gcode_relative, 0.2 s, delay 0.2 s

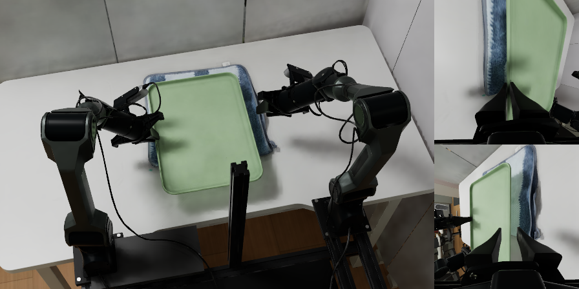R 285 -169 144, 32 56 -76, 0 -81 -59, 30. L 297 132 89, 14 -56 -82, 1 -83 56, 5. Camera -571 127 1398, 52 -10 -85, -19 -98 0

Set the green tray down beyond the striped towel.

T1 G91 G1 X0.3 Y-0.2 Z-0.2 A0.0 B0.0 C0.0 S29.8
T2 G91 G1 X1.1 Y-0.1 Z-0.1 A0.4 B-0.4 C0.0 S0.0
